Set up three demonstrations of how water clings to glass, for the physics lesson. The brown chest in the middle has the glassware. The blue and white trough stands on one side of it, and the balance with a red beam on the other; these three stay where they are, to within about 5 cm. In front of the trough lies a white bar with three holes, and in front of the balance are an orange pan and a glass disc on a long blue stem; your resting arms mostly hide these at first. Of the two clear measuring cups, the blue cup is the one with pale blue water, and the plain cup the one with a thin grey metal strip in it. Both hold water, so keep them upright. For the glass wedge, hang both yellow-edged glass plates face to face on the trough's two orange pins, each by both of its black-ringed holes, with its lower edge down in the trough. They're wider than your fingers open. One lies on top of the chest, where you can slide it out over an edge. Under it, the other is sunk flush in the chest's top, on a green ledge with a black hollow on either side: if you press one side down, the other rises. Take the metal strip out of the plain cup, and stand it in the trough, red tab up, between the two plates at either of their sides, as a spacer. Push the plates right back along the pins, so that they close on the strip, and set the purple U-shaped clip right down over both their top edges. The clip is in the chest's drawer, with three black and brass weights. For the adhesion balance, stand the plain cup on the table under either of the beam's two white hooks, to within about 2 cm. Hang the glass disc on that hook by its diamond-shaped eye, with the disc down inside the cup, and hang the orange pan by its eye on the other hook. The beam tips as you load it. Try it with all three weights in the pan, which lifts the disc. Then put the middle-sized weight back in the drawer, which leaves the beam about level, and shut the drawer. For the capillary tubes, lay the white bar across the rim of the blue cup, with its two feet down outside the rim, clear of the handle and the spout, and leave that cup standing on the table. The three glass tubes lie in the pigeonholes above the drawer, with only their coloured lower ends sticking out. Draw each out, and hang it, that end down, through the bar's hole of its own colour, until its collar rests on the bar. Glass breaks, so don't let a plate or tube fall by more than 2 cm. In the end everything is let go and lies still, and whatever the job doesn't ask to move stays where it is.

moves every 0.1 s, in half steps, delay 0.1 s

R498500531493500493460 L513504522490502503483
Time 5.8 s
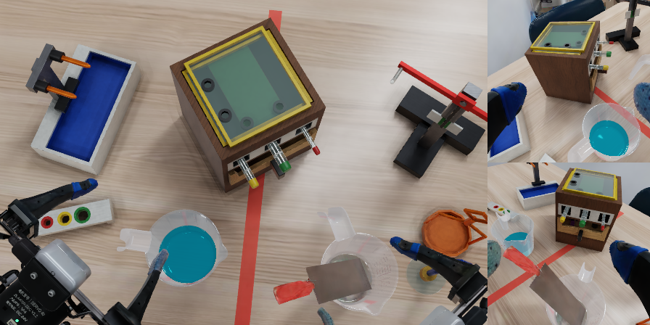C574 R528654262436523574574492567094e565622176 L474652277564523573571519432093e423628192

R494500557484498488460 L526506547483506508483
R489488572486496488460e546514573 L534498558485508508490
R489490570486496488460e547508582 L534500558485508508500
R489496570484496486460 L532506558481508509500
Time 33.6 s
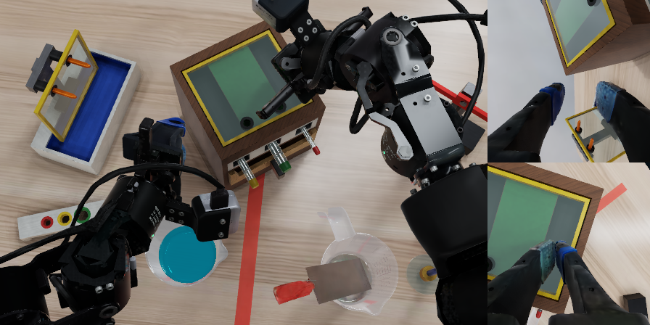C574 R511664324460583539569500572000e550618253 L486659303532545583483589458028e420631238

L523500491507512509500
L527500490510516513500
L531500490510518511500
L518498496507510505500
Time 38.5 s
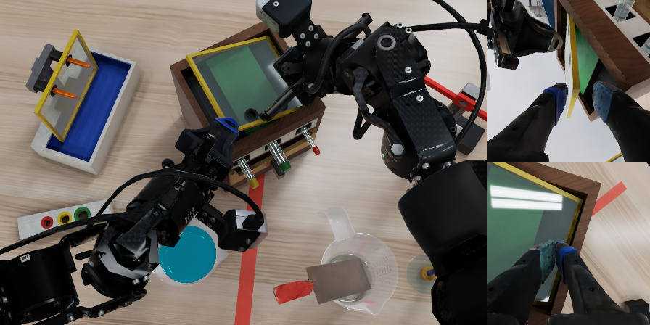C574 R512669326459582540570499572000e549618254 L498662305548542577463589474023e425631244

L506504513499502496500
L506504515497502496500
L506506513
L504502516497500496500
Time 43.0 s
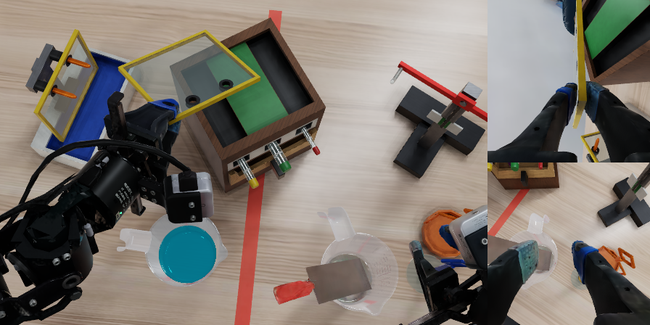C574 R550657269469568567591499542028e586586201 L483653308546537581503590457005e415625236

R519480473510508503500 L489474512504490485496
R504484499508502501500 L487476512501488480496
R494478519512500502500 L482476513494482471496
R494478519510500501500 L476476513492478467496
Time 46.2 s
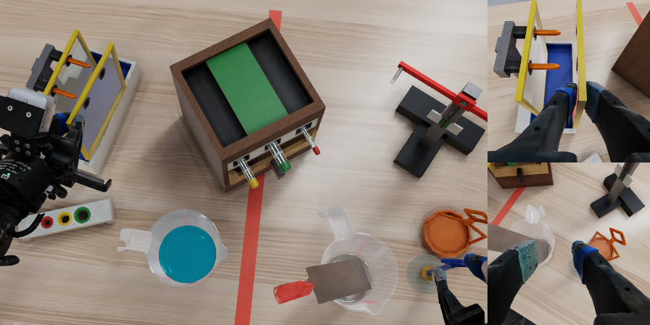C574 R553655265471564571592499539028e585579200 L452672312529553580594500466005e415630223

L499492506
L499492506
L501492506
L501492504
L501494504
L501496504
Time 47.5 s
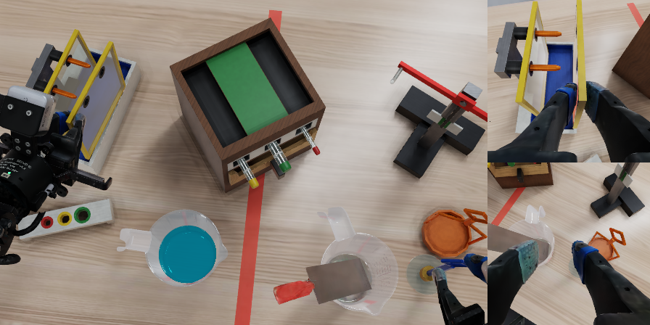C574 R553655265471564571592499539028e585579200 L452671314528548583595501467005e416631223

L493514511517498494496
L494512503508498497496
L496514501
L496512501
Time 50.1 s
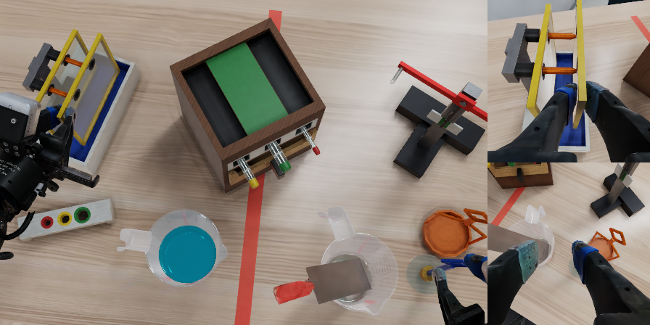C574 R553655265471564571592499539028e585579200 L448676316531542585594500465005e418633224

L490500503
L494502501
L496502501
L496502501
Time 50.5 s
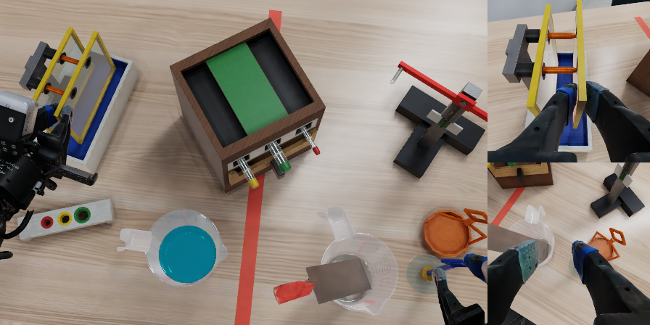C574 R553655265471564571592499539028e585579200 L447676317530542585594500466005e418633224

hold
hold
hold
L514494498501506496496
L526498495501508494496
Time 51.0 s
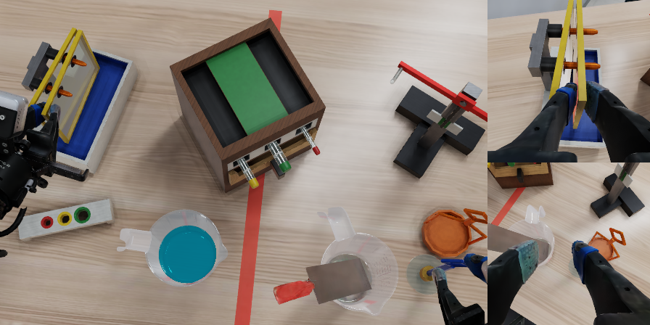C574 R553655265471564571592499539028e585579200 L444676317527544586595502469005e418632224

L520498497501506496496
L514498498
L508498499
L504498499
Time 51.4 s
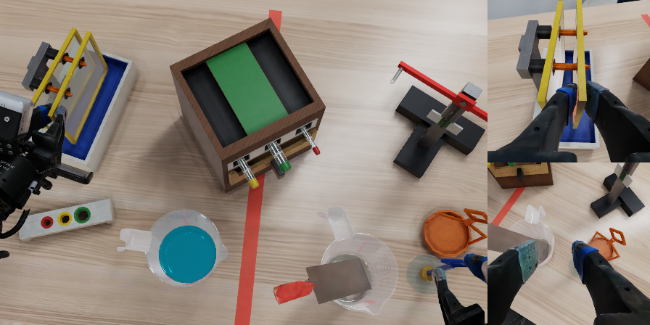C574 R553655265471564571592499539028e585579200 L445676317529543586595501468005e418632224

L504498499
L498498500
L494496503
L492498503
L490498503
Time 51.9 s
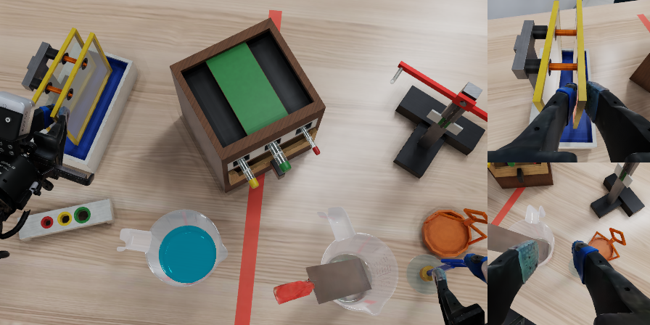C574 R553655265471564571592499539028e585579200 L446676316530543585594500466005e418632224

L490498503
L492498503
L492496503
L490498503
L492498503
L494498503
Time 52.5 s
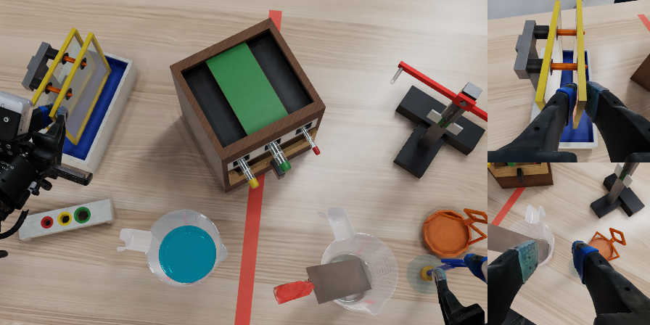C574 R553655265471564571592499539028e585579200 L445676317530543585594501467005e417632224

hold
hold
hold
L500498502500500500514
L500498502500500500510
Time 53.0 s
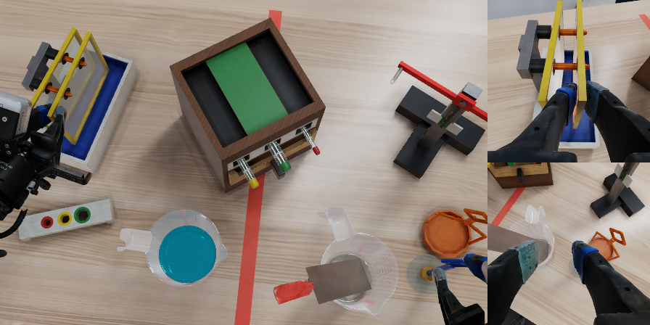C574 R553655265471564571592499539028e585579200 L445676317530542586594501467007e417632224

L500504498498500500507
L501516490494500501500
L503514492
L501512494
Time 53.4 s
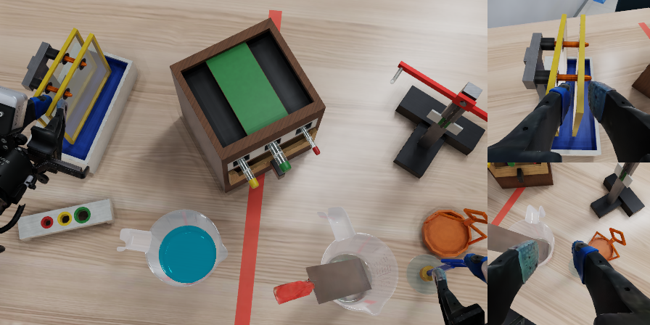C574 R553655265471564571592499539028e585579200 L445674318530541586594501467015e417632225

L499508496
L499504496
L502504498
hold
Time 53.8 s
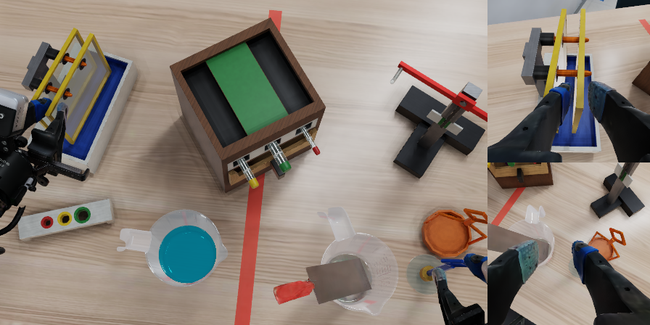C574 R553655265471564571592499539028e585579200 L445675317530542586594501467015e417632224

hold
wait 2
L491486475
L483474450
L488470439504508503500
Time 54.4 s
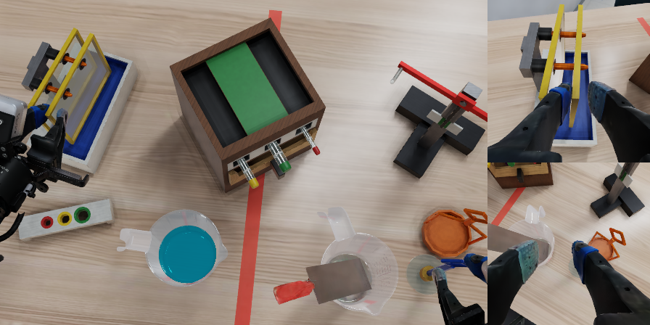C574 R553655265471564571592499539028e585579200 L443674312529543585595500468015e415630221

L502468441508516503500
L524480452509528505500
L542488466511536507500
L547492474515538506500
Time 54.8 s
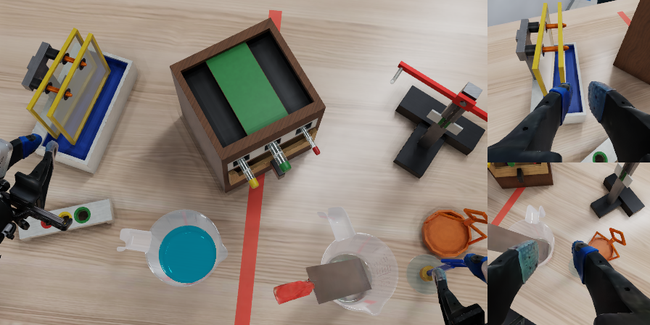C574 R553655265471564571592499539028e585579200 L447669303542538583588506453015e410623216

L547498472513538504500
L543502472511538507500
L543498476513538506500
L543498478513536506500
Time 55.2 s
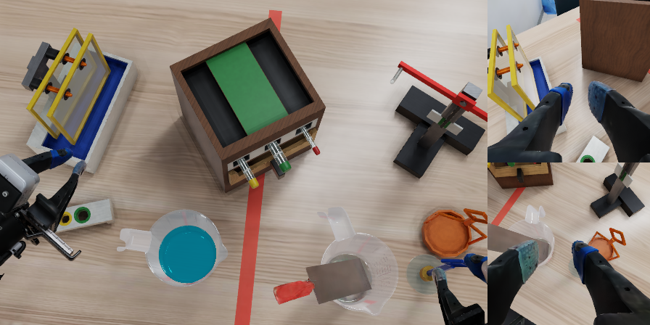C574 R553655265471564571592499539028e585579200 L457669297562533571571515431015e409622217

L543498478513536506500
L545498478515538504500
L545498478513538504500
L545500478513536504500
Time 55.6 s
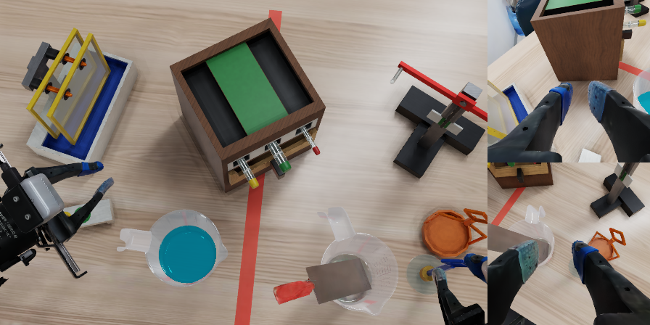C574 R553655265471564571592499539028e585579200 L467669292579530553547527416015e410624221

L546498480513536504500
L544500480513536504500
L544498480513536504500
L544498480513536506500
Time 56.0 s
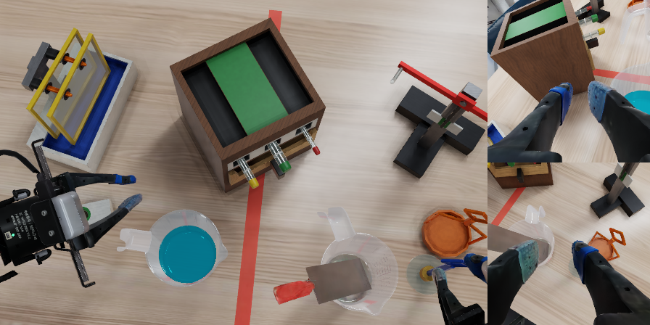C574 R553655265471564571592499539028e585579200 L475669288588529537526535410015e412626226

L544498480513538506500
L544498480513538504500
L544500480513536504500
L544500480511536505500e514498545
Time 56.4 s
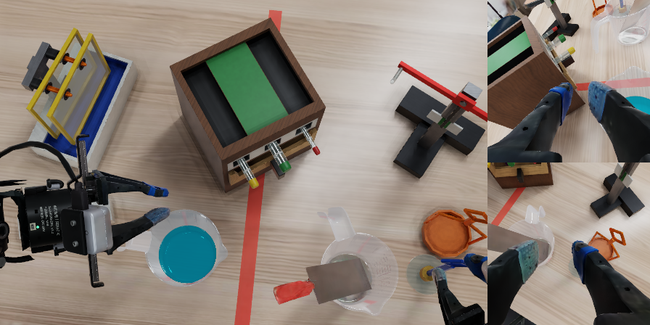C574 R553655265471564571592499539028e585579200 L485670282594531512497546411015e415628233

L544498480511538505500e514496547
L540500481513538506500
L542500480513538506500
L542500480513536506500
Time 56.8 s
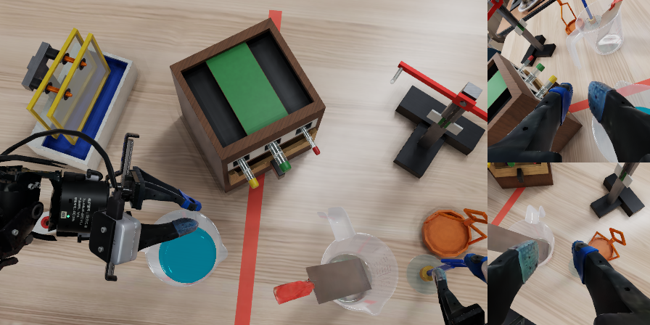C574 R553655265471564571592499539028e585579200 L493670278593535490471553420015e420628241

L544500482513536506500
L542502482511538507500
L542502482511538507500e537490554
L540502485511536507500e539488551
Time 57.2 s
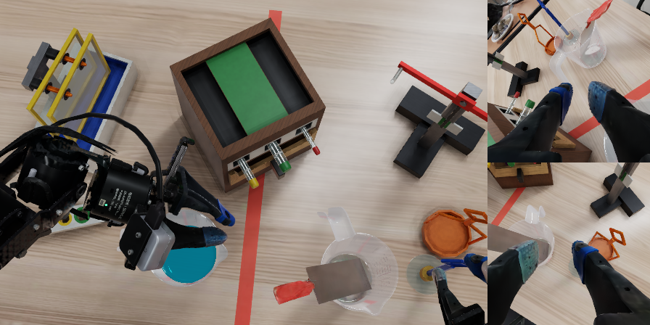C574 R553655265471564571592499539028e585579200 L502671274586541469449557436015e427628250

L540504483513538506500
L542506484513538504500
L543506486513538504500
L541506488513534506500
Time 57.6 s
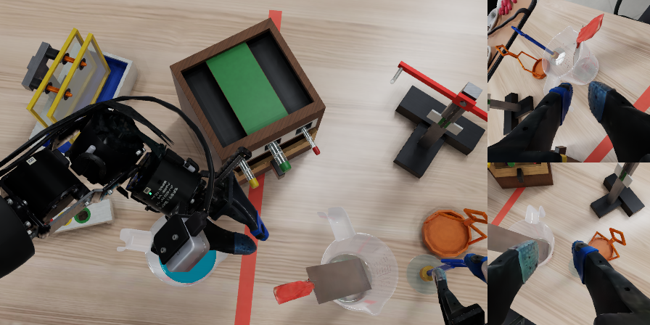C574 R553655265471564571592499539028e585579200 L509672271575547453434560454015e436627257

L537504489513530506500
L525504493509522505500
L515510494504514503500e533508502
L511514494502506502500e524516495
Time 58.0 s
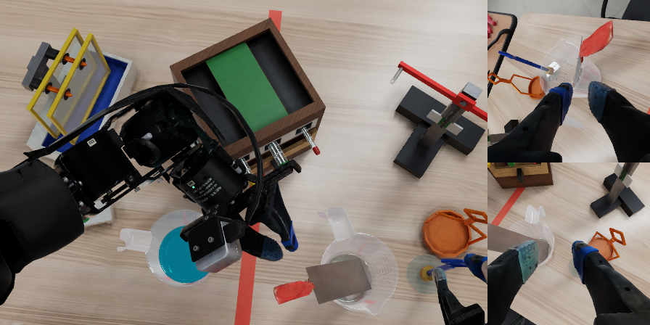C574 R553655265471564571592499539028e585579200 L515674269564554445425560472015e445626262

L513510494498502498500
L511508492
L509510495500504502500
L507510493
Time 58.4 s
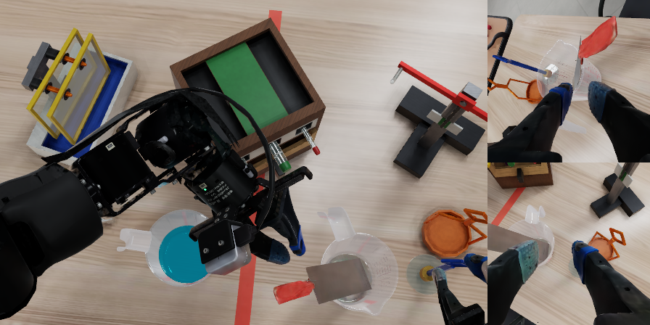C574 R553655265471564571592499539028e585579200 L517675268563553444425560473015e448628261

L507510493502504502500
L503508496
L502504498
Le505508493
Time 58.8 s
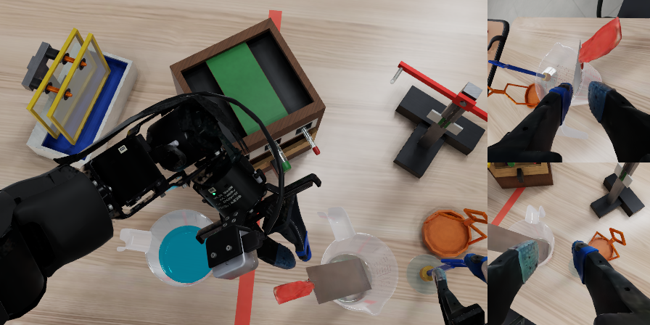C574 R553655265471564571592499539028e585579200 L518676267562554443424560475015e450628261

Le505508493
L504498497
hold
hold
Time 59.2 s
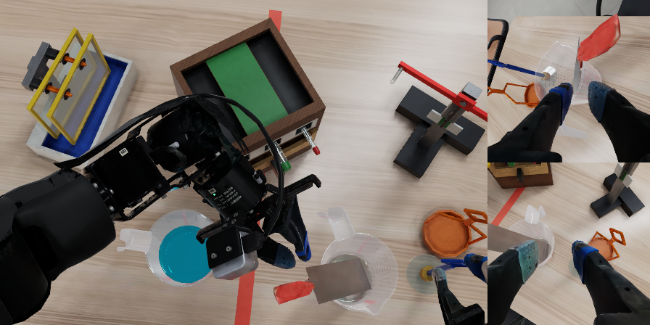C574 R553655265471564571592499539028e585579200 L518677267562554443424560475015e450629261

hold
hold
hold
hold
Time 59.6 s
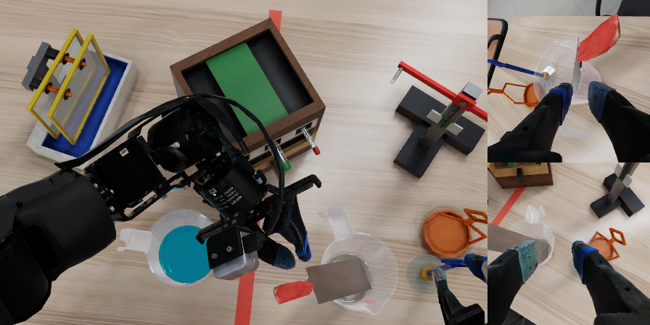C574 R553655265471564571592499539028e585579200 L518677267562554443424560475015e451629260

L507506495498500500508
L513512492500500500508
L513512490500500498505
L509512493
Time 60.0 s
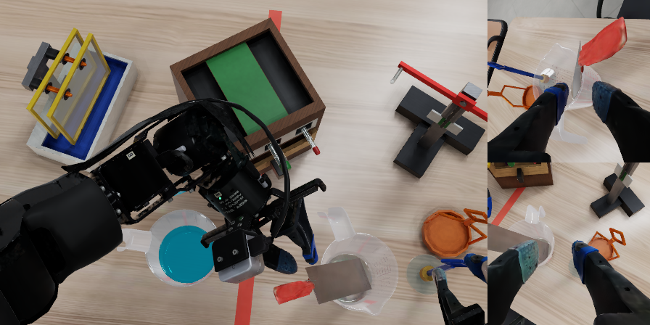C574 R553655265471564571592499539028e585579200 L520678265562553442424560474022e452630260

L509512495
L509510495
L509510493
L509510493
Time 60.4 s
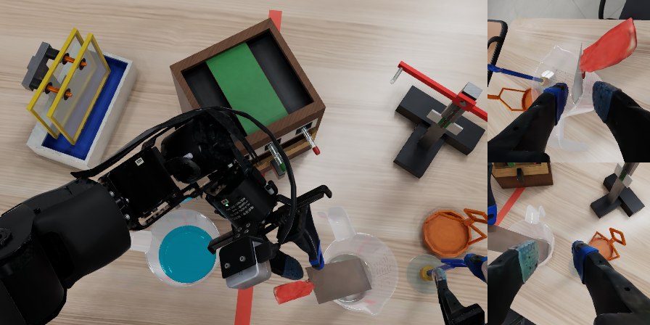C574 R553655265471564571592499539028e585579200 L522680264562553442425560474022e454631259

L505508495
L502504500
hold
hold
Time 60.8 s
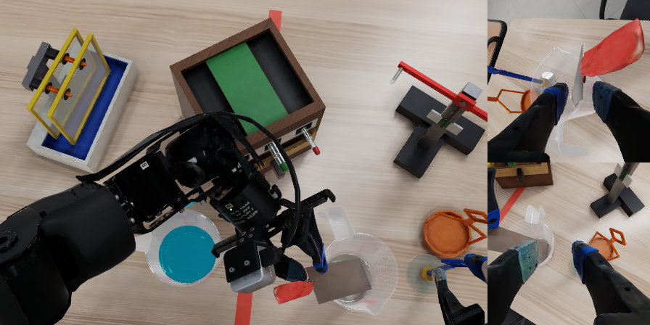C574 R553655265471564571592499539028e585579200 L523681264562553442425560473022e454631259

L500502500502502500478
L500502502502502500478
L500500502502500500490
hold
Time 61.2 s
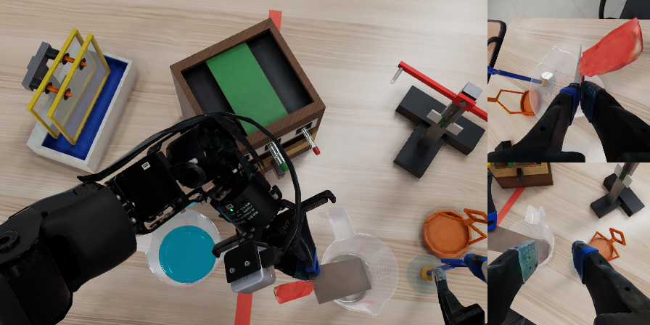C574 R553655265471564571592499539028e585579200 L523681263562553443425561474001e455631259

hold
hold
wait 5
L494472501490488501500
L486446502480476501500
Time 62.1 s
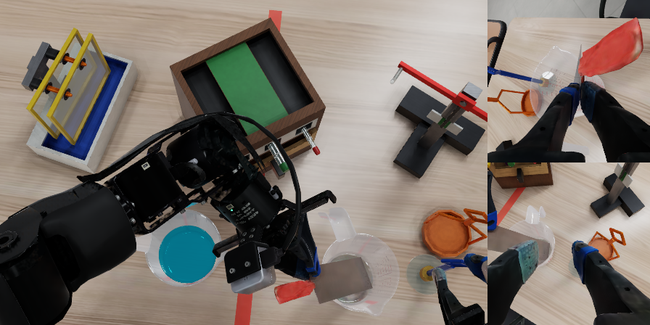C574 R553655265471564571592499539028e585579200 L522678264565552444425558467001e450632258

L482440500477472497500
L485448496479470493500
L487456492481470490500
L487460492481470490500
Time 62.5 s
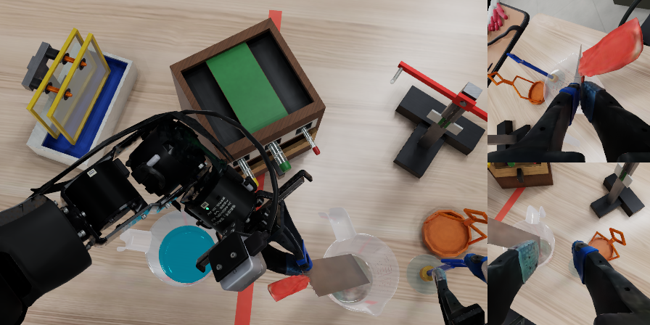C574 R553655265471564571592499539028e585579200 L519669264577542451436555446001e441632254

L487460492479470491500e439486482
L481464490479472493500
L480462489481472492500
L480458489479470493500
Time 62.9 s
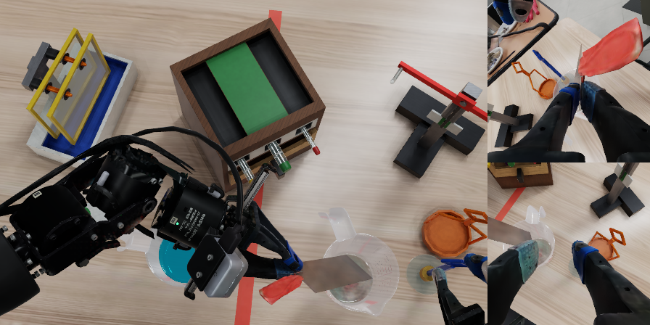C574 R553655265471564571592499539028e585579200 L516660262590529467456547423001e428631247

L477456493481470492500
L473458496481470494500
L461462507484466498500e441462469
L452466519486466502500e437444478
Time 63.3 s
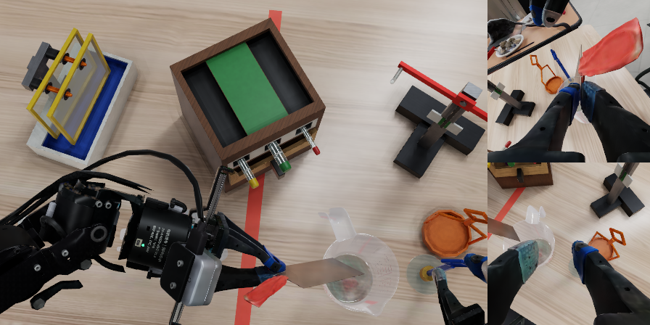C574 R553655265471564571592499539028e585579200 L509651263596523486478536409001e418627239

L443476524487466510500
L443476524487466508500
R476518501500510498500 L448484521491470505500
R454536502501520494500 L456490520493476505500
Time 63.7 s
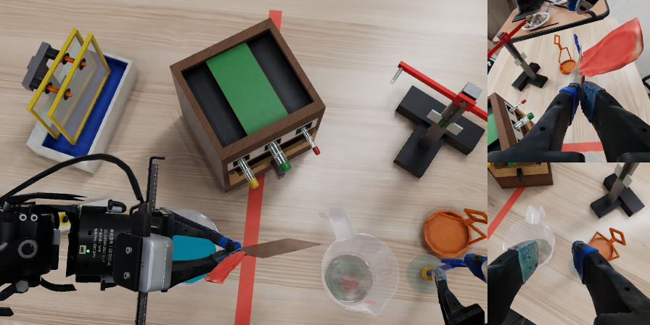C574 R554656266477564573594495535028e585583200 L499648268596527504496528404001e409618235

R429544497500520500500 L460492517491478505500
R453530494498512502500 L473494512494486503500
R455530496498514500500 L473496512496486503500
R453540498499520494500 L466496517492480503500
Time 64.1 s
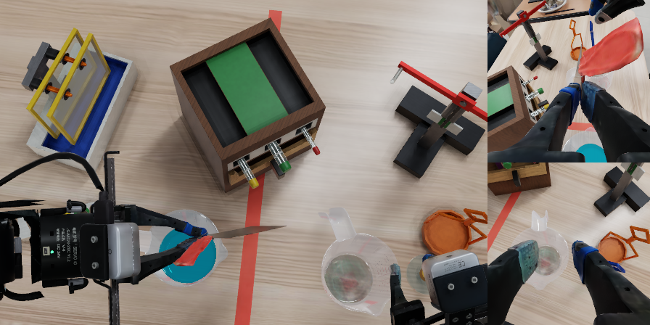C574 R545663267489563577597490522028e585600200 L493647271594530514507523403001e405610231

R427548494498520500500 L456498520491476505500
R457530494498514500500 L475498509494486503500
R477534495498524498500 L475500509494486503500
R465548497499526492500 L466498517492480503500
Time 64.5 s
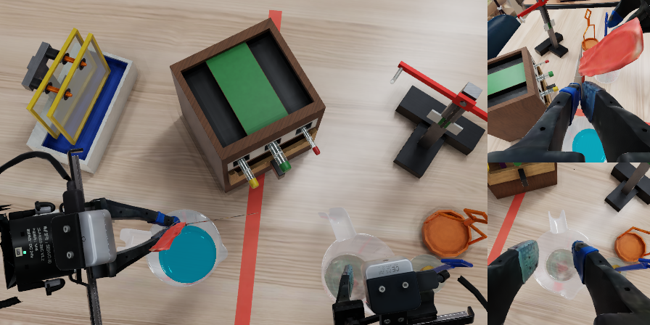C574 R534669267498563578599489512028e575621195 L487646273591533524519518403001e403604229

R443554496498526498500 L456500520493476505500
R467536494496516499500 L473500512496486503500
R481542494496510499500e436530472 L465502513492480503500
R488556498499508496500e434524475 L449502523486470504500
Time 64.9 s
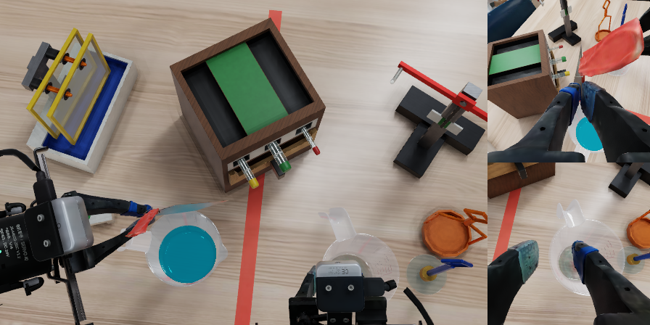C574 R526678267509562578599487499028e558635187 L478646278585538537535513407001e402596227

R487548492496506501500 L437508527485466508500
R499520494 L439508524487464508500
L438512522485464508500
Re471500476 L438512522485466508500
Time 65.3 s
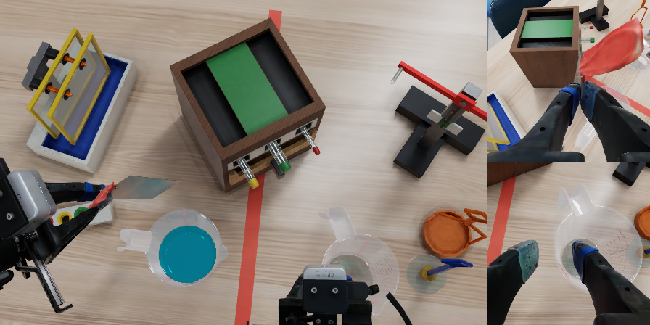C574 R525683266511563577599487497028e552637184 L467647283573545552555507417001e401589226

Re462500471 L439514526485466508500
R499504496 L439516526485466508500
L439518528487464508500
L439518530487464508500
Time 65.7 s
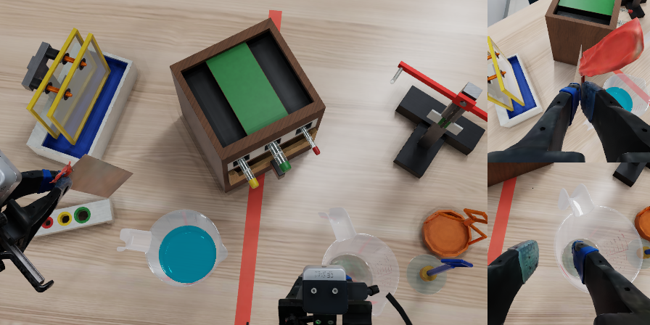C574 R525683266510563577599487497028e548638181 L455650288556555562573501432001e402585225

Re460498475 L441520530487464508500
Re454498474 L440520532487464508500
R501504496 L446518533489468508500
L456514530491474505500
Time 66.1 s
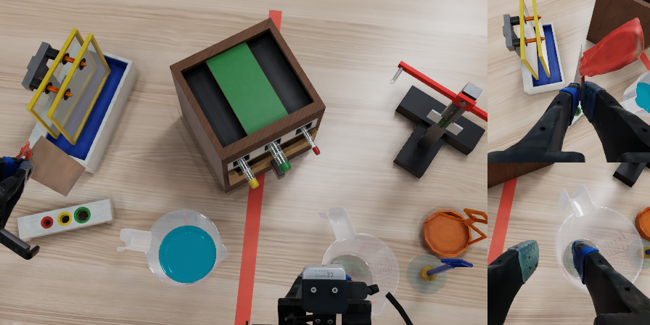C574 R524683266510563577599488497028e544637179 L443655293537565567588500452001e402585225

L465510525494478503500
Re470498486 L480504517498486502500
Re470496484 L492506517498492502500
L497510521498494500500
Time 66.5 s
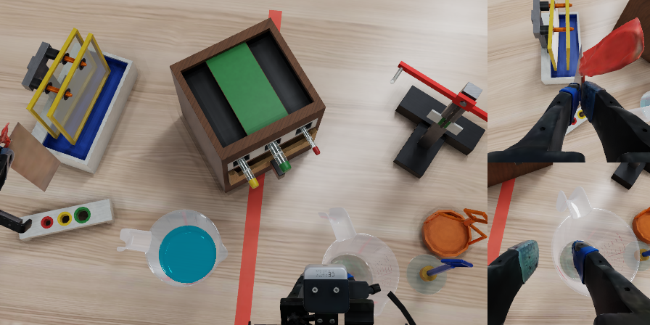C574 R525683266510563577599487497028e542637178 L439657296528568567592500461001e401588225

L495510523
L494508519500494502500
L494506517
L498504516500496500500
